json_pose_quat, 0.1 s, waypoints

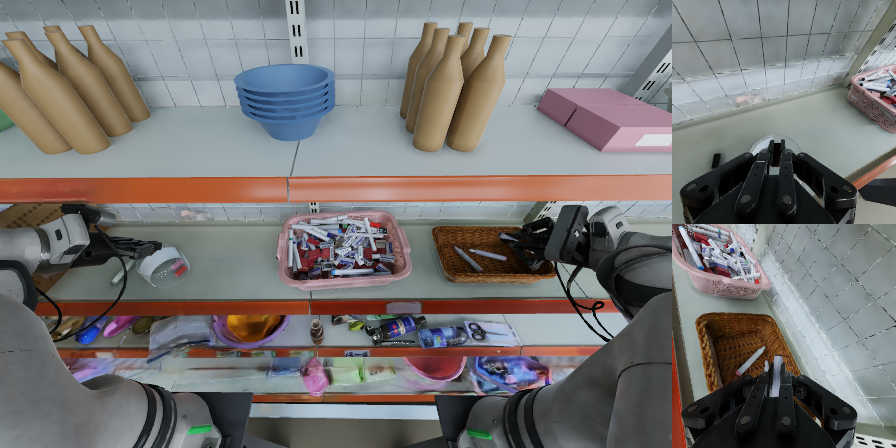R 409 -453 127, 70 41 -59, 71 -44 55, 14. L 384 497 118, 65 -30 -70, -37 -93 5, 15. Camera -28 0 622, 70 1 -71, 1 -100 -1
{"right": {"position": [0.409, -0.453, 0.127], "rotation": [0.050, 0.716, 0.529, 0.453], "gripper": 0.014}, "left": {"position": [0.384, 0.497, 0.118], "rotation": [0.097, 0.908, -0.166, 0.373], "gripper": 0.015}}

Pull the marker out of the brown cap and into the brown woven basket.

{"right": {"position": [0.401, -0.457, 0.125], "rotation": [0.050, 0.723, 0.531, 0.439], "gripper": 0.000}, "left": {"position": [0.377, 0.499, 0.115], "rotation": [0.089, 0.914, -0.173, 0.357], "gripper": 0.000}}
